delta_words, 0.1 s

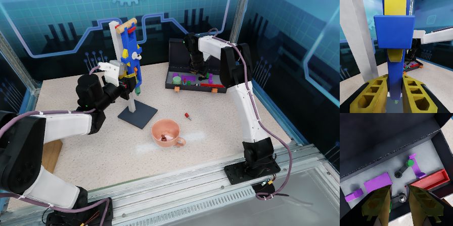R 159 630 839, 22 91 36, 86 0 -52, 31. L -142 435 570, 51 -1 86, 86 0 -51, 22. Camera 694, 0 75 66, 100 0 0

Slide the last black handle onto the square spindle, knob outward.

R right 1 down 4 away 6 tipaway 1 tipright 1 close 1 L right 0 close 22
